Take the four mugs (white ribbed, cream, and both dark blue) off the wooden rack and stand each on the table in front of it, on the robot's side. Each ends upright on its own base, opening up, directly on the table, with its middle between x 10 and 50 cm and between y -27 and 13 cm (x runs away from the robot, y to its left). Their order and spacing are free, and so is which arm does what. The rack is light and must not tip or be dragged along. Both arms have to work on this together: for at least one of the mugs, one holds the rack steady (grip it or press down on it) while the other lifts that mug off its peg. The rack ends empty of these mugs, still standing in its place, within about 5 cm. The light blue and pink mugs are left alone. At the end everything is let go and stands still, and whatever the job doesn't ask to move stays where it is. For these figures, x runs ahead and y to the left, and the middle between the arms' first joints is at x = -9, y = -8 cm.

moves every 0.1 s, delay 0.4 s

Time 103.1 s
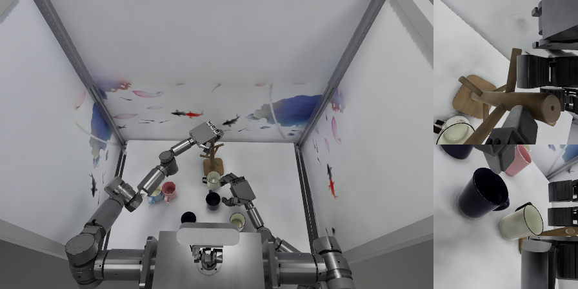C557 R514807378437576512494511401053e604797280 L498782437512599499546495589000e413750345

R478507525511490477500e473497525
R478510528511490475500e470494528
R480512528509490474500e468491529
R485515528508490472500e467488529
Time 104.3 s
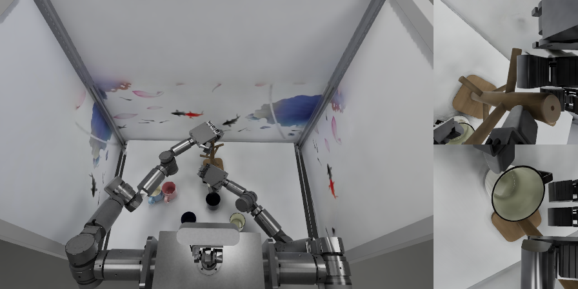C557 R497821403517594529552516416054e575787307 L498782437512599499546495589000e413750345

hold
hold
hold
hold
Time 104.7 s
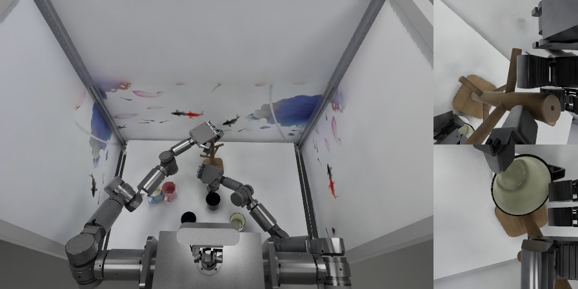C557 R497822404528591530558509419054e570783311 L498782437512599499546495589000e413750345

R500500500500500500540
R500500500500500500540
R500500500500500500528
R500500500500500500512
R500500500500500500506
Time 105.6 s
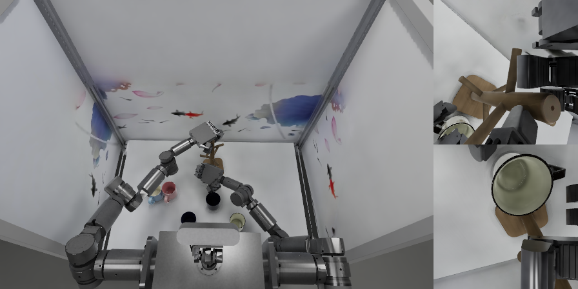C557 R497822404528591529558509419101e571783311 L498782437512599499546495589000e413750345

R503509502503497503500
R504510502502497502500
R503508502502498502500
R503508502502499502500
R502504501
R502504501
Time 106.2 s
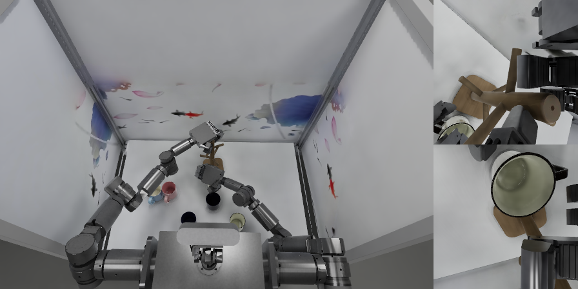C557 R498824405525591533560512421102e575784312 L498782437512599499546495589000e413750345

R501505502
R501505502
R502505501
R502504501e508499506
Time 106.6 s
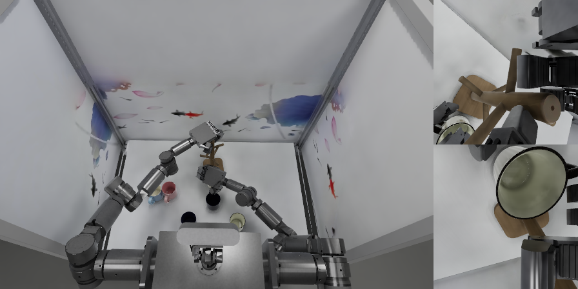C557 R499827406523591535560515422102e580785314 L498782437512599499546495589000e413750345

R501504501e507499506
R502504502
R501503501
R501502501
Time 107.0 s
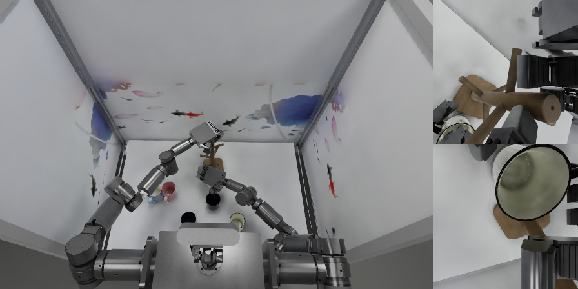C557 R499829406522591535560515422102e581784315 L498782437512599499546495589000e413750345

R501502501
R501503501
R501502501
R501502501
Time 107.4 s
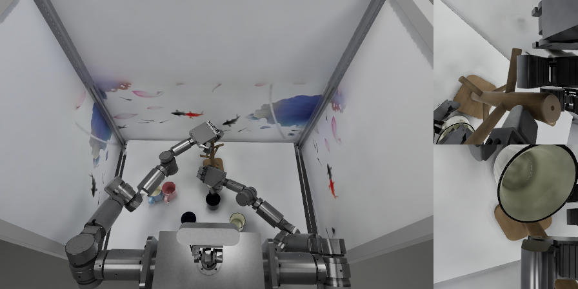C557 R499830407522591535560515422102e583784317 L498782437512599499546495589000e413750345

R500502501
R500502501
R501502501
R501502501
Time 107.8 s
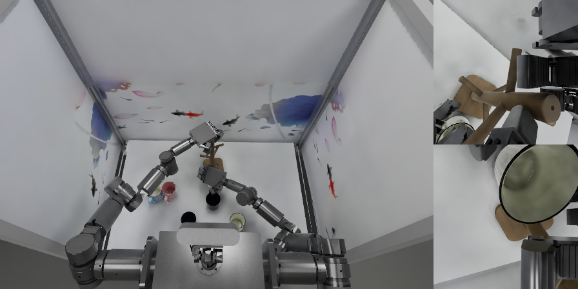C557 R500831407522591535560515422102e584783318 L498782437512599499546495589000e413750345

R501502500
R501502500
R501502501
R500501501500499501460
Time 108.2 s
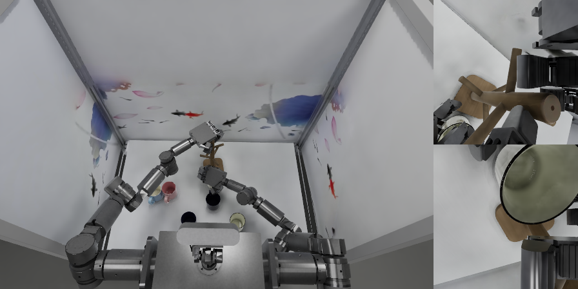C557 R500832407522591535560515422102e584783319 L498782437512599499546495589000e413750345

R500501500500499501460
Re496502496
R500500500500501500496e493503493
hold
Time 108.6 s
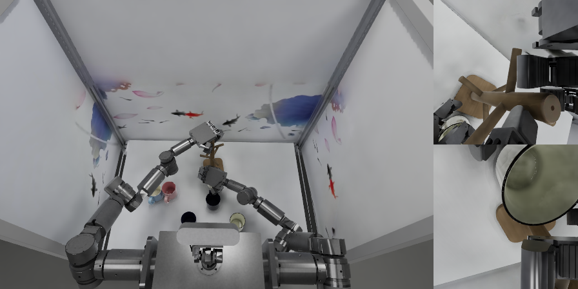C557 R500833407522591536561516422066e585783320 L498782437512599499546495589000e413750345

hold
hold
hold
R500500500500500500509
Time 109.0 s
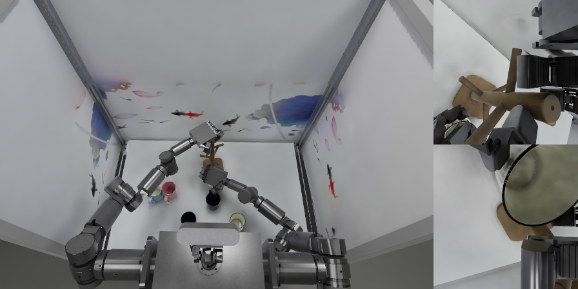C557 R500833408522591536561516422066e585782320 L498782437512599499546495589000e413750345

hold
hold
hold
R500491500
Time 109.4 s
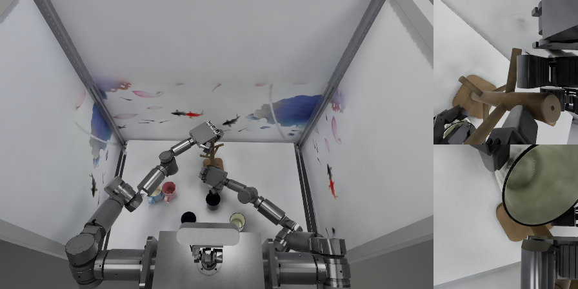C557 R501833408522591535560516422066e585783320 L498782437512599499546495589000e413750345

R500481500
R500478500
R500477501
R500476501
R499474501
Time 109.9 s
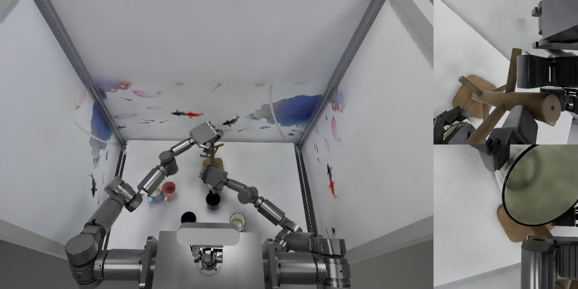C557 R501831407522591534560515422066e584783319 L498782437512599499546495589000e413750345

R499477500
R500481500
R503489498
R505495496
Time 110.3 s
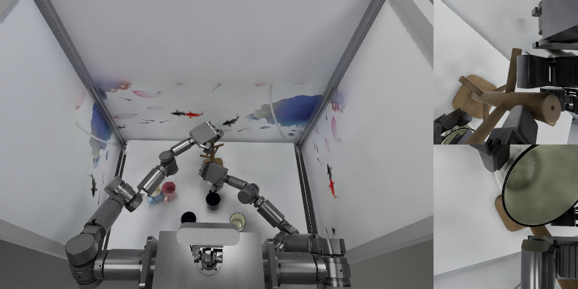C557 R501821408522591535561515422066e581784316 L498782437512599499546495589000e413750345

R508495495
R510493494
R513490493
R515489493
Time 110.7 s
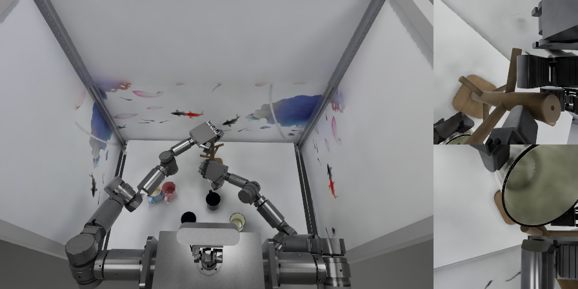C557 R501814407522591535561516422066e580785314 L498782437512599499546495589000e413750345

R518486493
R520485492
R523482492
R525481491
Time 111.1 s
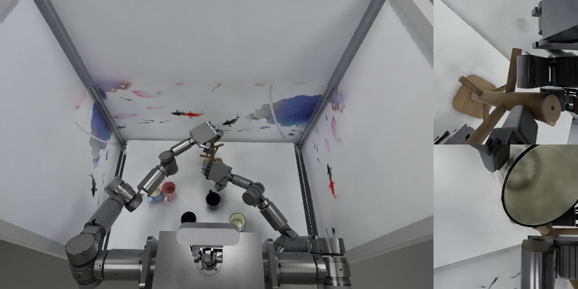C557 R506811404522591535561515422066e582787312 L498782437512599499546495589000e413750345

R515488495
R504497499
hold
hold
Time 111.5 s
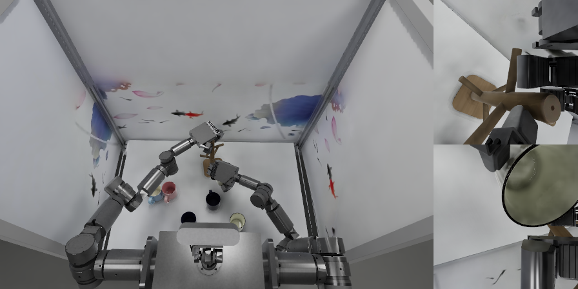C557 R516803400521591535561515422066e587789310 L498782437512599499546495589000e413750345

hold
hold
R503508498e503503494
R512526494500502502500e508509480
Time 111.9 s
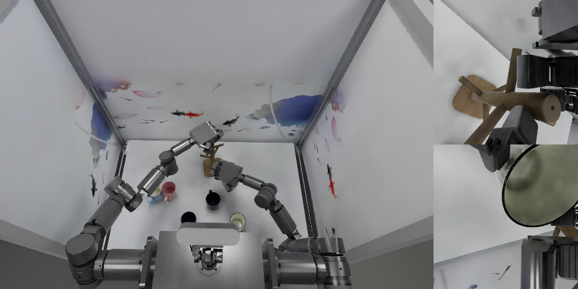C557 R518803400522591535561515422066e590790307 L498782437512599499546495589000e413750345

R524546489500505503500e513514465
R534557485499507503500e515514457
R535553484499508502500e514511460
R524536487499506501500e509506473
R510515494e503502489
R502502499
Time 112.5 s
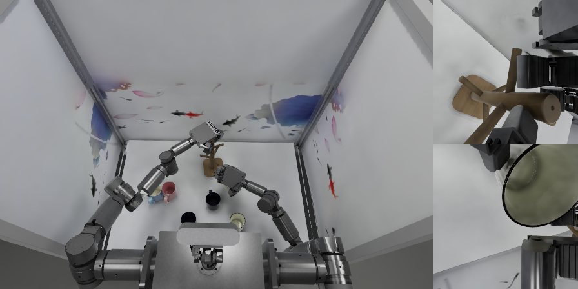C557 R526818396521591535556518419066e593793298 L498782437512599499546495589000e413750345

hold
hold
hold
R500501500
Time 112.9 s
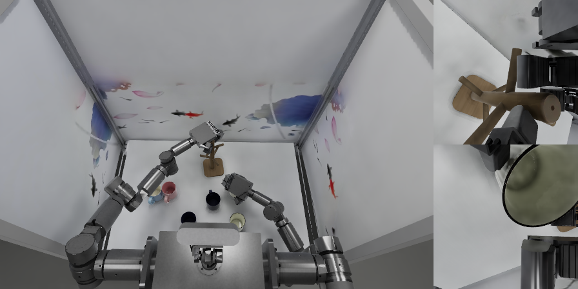C557 R533828393523592533551517416066e596795289 L498782437512599499546495589000e413750345

R500502500
R500502500
R500502500
R500503500
R500503500
R500502500
R500502500
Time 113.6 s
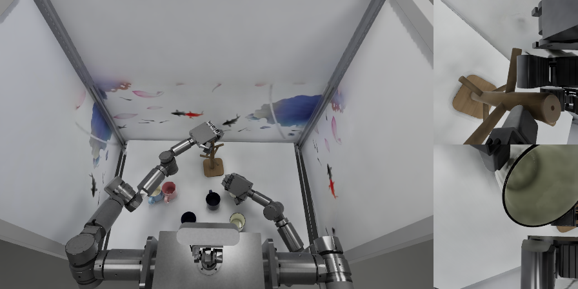C557 R533829393523592533551518416066e596795289 L498782437512599499546495589000e413750345

R500503500
R500503500
hold
R500502500
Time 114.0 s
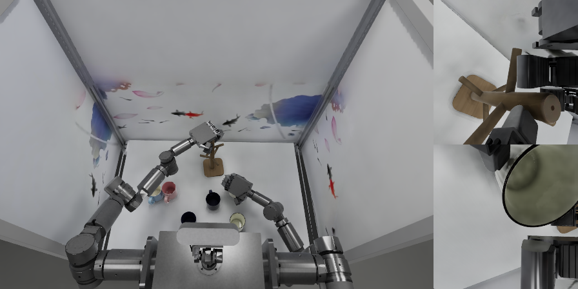C557 R533830393523592533551518416066e596795289 L498782437512599499546495589000e413750345

R500502500
R500502500
R500502500
R500503500
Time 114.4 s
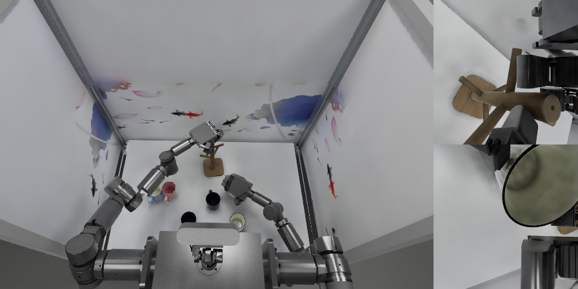C557 R533831393523592533551518416066e596796290 L498782437512599499546495589000e413750345

R500503500
R500502500
R500502500
R500502500
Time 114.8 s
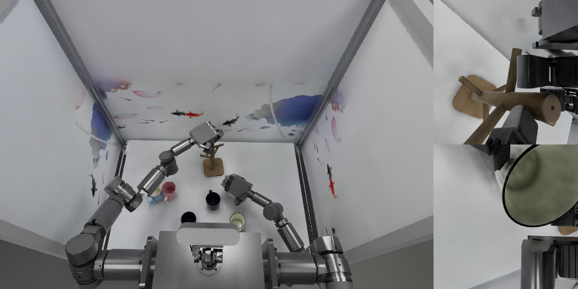C557 R533832393523592533551518416066e597795290 L498782437512599499546495589000e413750345

R500502500
R500503501
R500503501
R500502500
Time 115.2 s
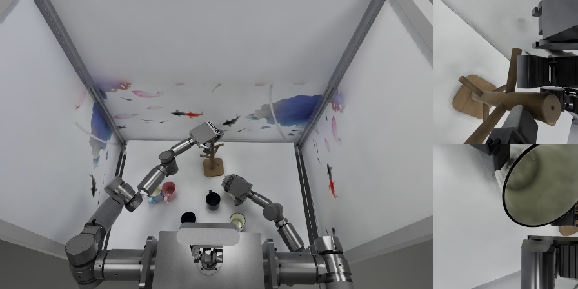C557 R533833393523592533551518416066e597795290 L498782437512599499546495589000e413750345

R500502499
R500503500
R500503500
R500500500
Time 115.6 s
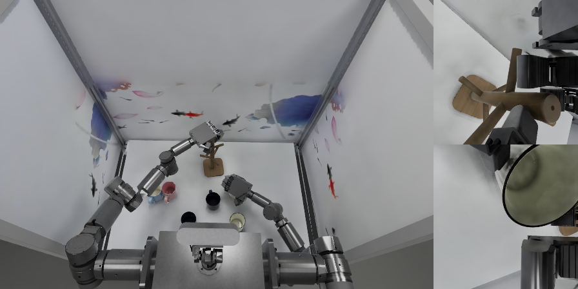C557 R533833393522592533551518416066e598795290 L498782437512599499546495589000e413750345

R500500500
hold
hold
R500501500500500500540
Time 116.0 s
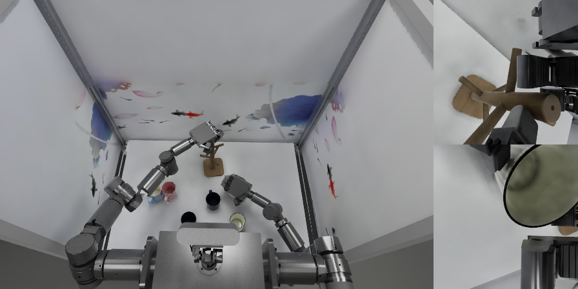C557 R532833393522591534551519416066e598795290 L498782437512599499546495589000e413750345

R500500500500500500540
R500500500500500500527
R500500500500500500510
R500500500500500500505
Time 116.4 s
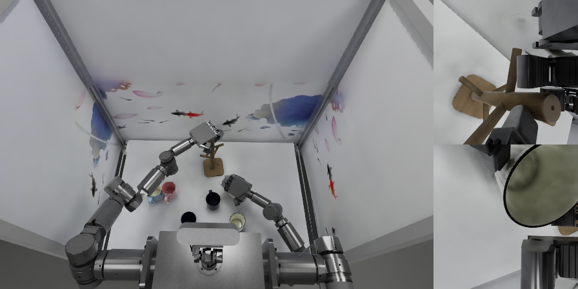C557 R532833393522592534551519416076e598795290 L498782437512599499546495589000e413750345

hold
hold
hold
R500491497
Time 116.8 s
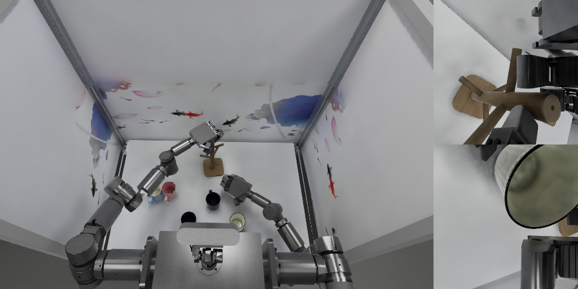C557 R532833393522592533551518416101e598795290 L498782437512599499546495589000e413750345

R500483495
R500480494
R500480494
R500479494
R500479494
R501479494
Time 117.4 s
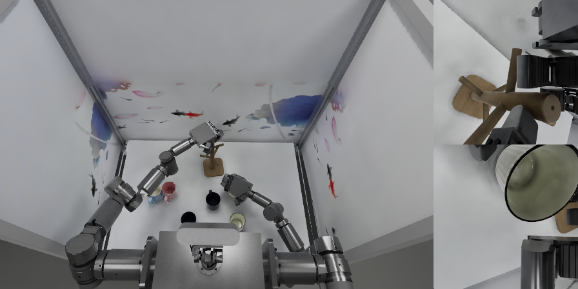C557 R533828392522592533551518416101e596796288 L498782437512599499546495589000e413750345

R501478494
R500477495
R500477495
R500487497
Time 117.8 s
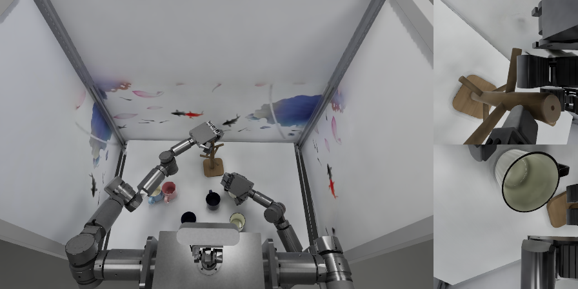C557 R533819389522592533551518416101e591796286 L498782437512599499546495589000e413750345

R500497500
hold
hold
hold
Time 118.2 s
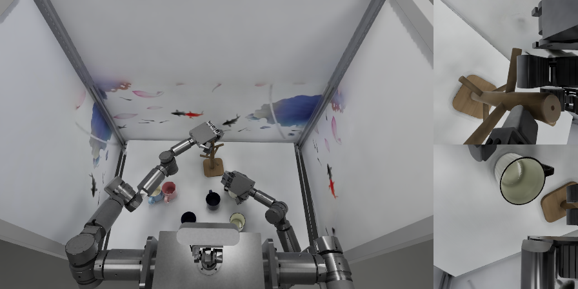C557 R533811387522591534551519416102e588796285 L498782437512599499546495589000e413750345

hold
L499501501500493500500
L498502502500487500500
L499503501500491500500
L498502501500490500500
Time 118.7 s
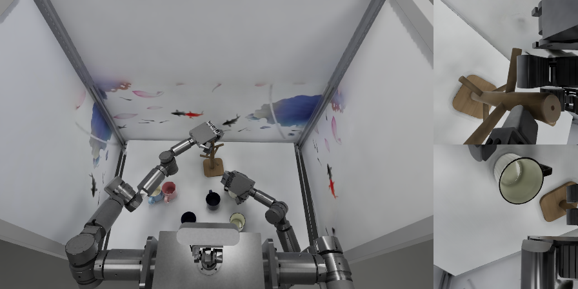C557 R532810387522591534551519416102e588796285 L498782437512599499546495589000e412751344

L498501502500486500500
L499502500499491500500
L499502500499491500500
L498501502500487500500
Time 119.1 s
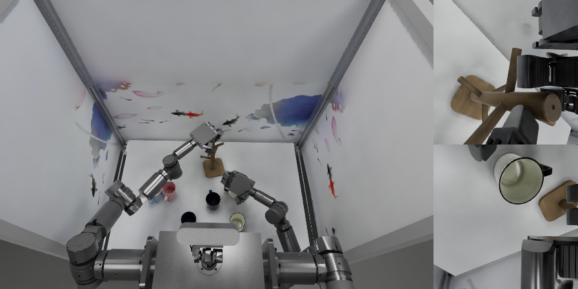C557 R532810387522591534551519416102e588796285 L497781438513599501531495595000e412756342

L499502500500490500500
L499502500499490500500
L499501501500487500500
L500502500500490499500
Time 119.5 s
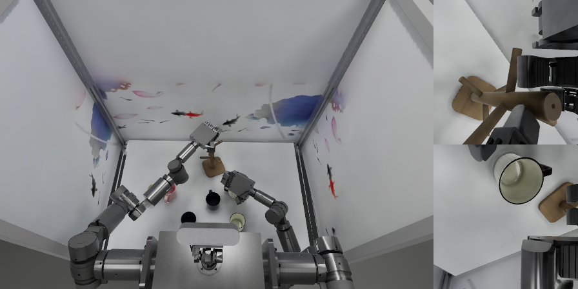C557 R532810387522591534551519416102e588796285 L497782439512599503515495599000e418761336

L500503499499491499500e529499482
L499502500499488500500e506497499
L497500502501490503500
L495499503502490504500
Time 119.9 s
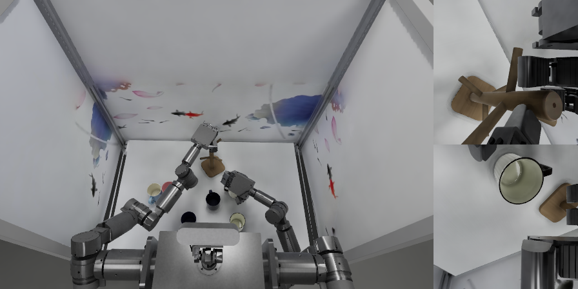C557 R532810387522591534551519416102e588796285 L497782439512599505500495600000e431765328

L497500502500487501500
L498499502501490501500
L498499501501489501500
L498500501500485501500
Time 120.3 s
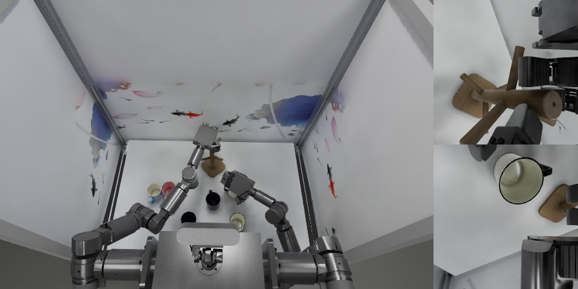C557 R532810387522591534551519416102e588796285 L496782439512599506484496599000e437763326

L499499501500491501500
L500497500
hold
hold
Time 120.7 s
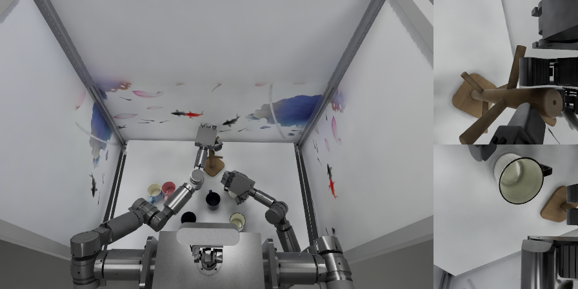C557 R532810387522591534551519416102e588796285 L496782440510599508466496594000e440758328

hold
L499500500500500500540
L500500500500500500540
L500500500500500500533
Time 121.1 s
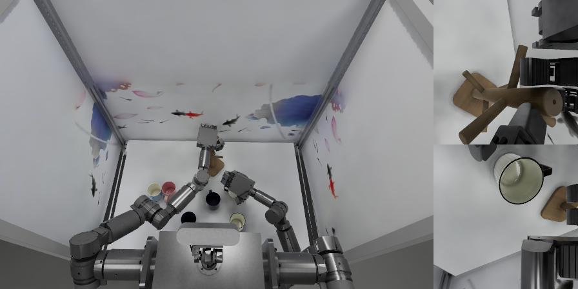C557 R532810387522591534551519416102e588796285 L496782440509599508464496593000e442754328

L500499500500500500515
L500500500500500500506
hold
hold
hold
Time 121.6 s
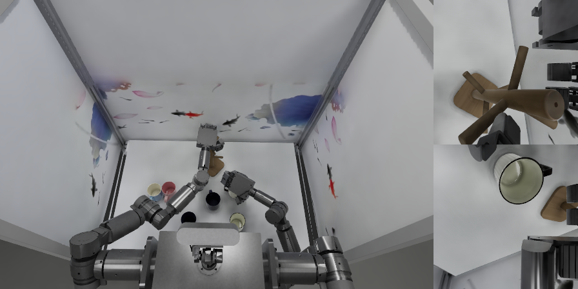C557 R532810387522591534551519416102e588796285 L495782440509599508464496593051e442754328

L499500501500502500500
L498500501500504501500
L498500501500505501500
L498500501500505500500
L498500501499505500500
L498500501499506500500
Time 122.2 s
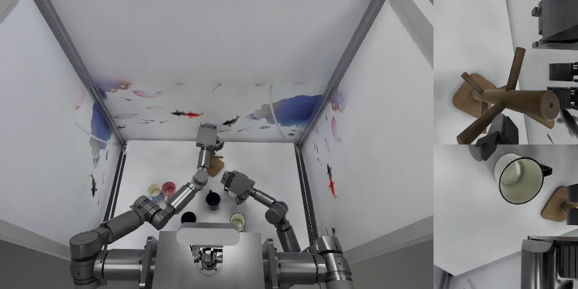C557 R532810387522591534551519416102e588796285 L495782440509599508466495594051e441756328

L498499501500505500500
L499500500500510500500
L500500500500516500500
L500501500500517499500
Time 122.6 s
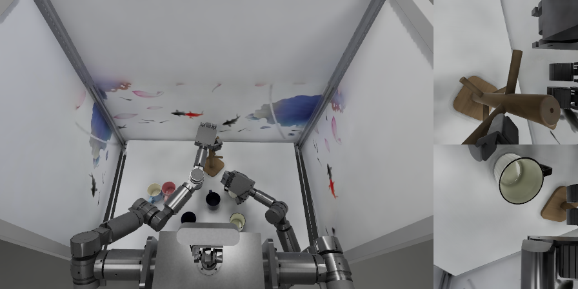C557 R532810387522591534551519416102e588796285 L494782440509599507474496596051e439760327

L505495500501515498500
L503498498499510497500
L496500500498512501500e439492537
L493503501498516501500e444483534
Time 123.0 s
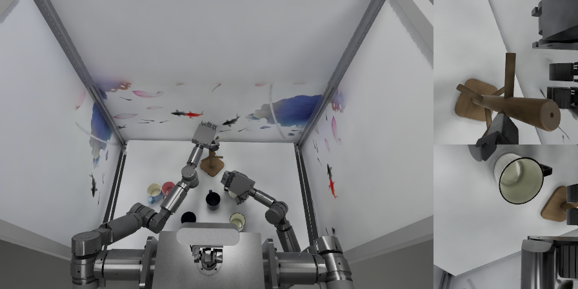C557 R532810387522591534551519416102e588796285 L493782441507600506492495600051e434763328

L497500501500511500500e467488520
L498498501501503500500
hold
hold
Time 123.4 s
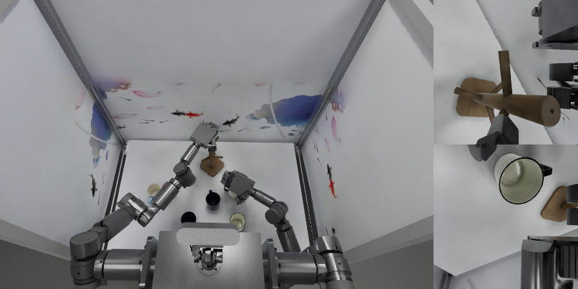C557 R532810387522591534551519416102e588796285 L495782440510599503508496600051e423763334

L501499499
L501499499
hold
hold
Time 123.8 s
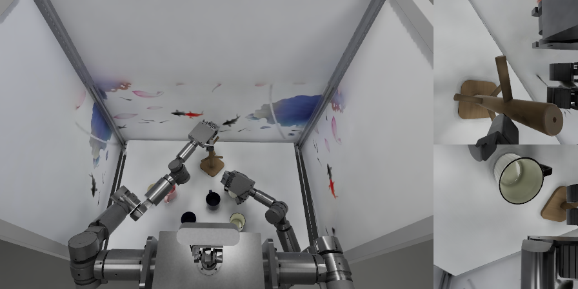C557 R532810387522591534551519416102e588796285 L494782441510599503513496599051e416760338

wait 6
L500493499500500500526
L500486499500500500526
L499479499500500500539
L498475499500500500529
L498484500500500500513
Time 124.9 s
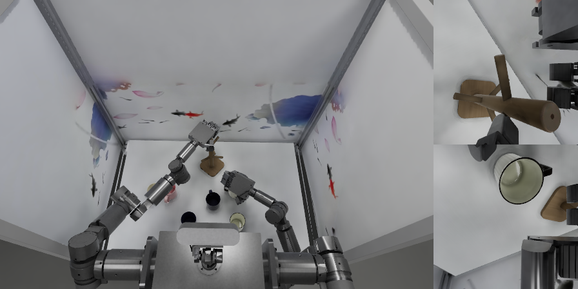C557 R532810387522591534551519416102e588796285 L494782440510599503514496599058e416759339

L499495501
hold
hold
hold
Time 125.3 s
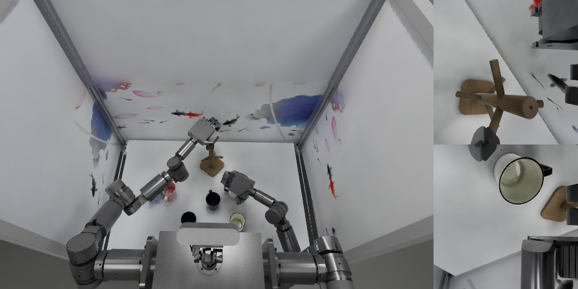C557 R532810387522591534551519416102e588796285 L494773440511599503514496599102e411754343

hold
L500498501501500500500e500501500
L501491506503502499500e501501500
L502486510505505497500e502500500
L503486510505507497500e502500501
L502493507505509499500e502499501
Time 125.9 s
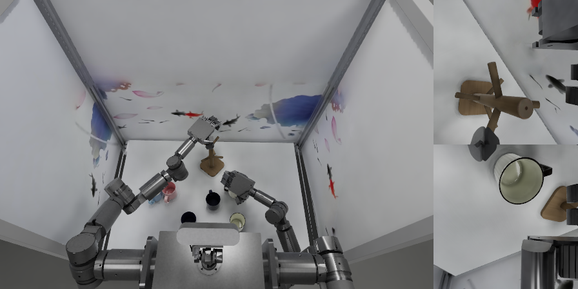C557 R532810387522591534551519416102e588796285 L494772440511599503514496599103e410753343

L503501501501511500500e503500501
L502511496498511502500e503499501
L499521492497511506500e503499501
L499520490495509504500e502499501
